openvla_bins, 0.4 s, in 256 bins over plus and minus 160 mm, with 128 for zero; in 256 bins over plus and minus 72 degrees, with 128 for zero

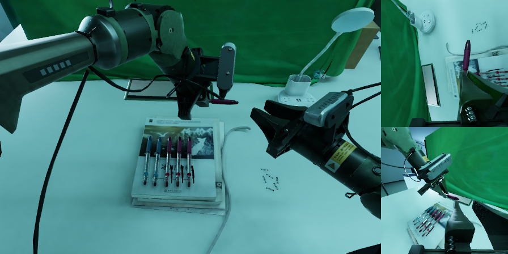R 140 -30 447, -63 -55 55, 77 -40 49, 35. L 29 -60 510, 36 34 87, -18 94 -29, 8. Camera 518, 4 -68 -73

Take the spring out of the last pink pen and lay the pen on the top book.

147 132 128 125 134 131 91 127 141 131 119 112 106 0
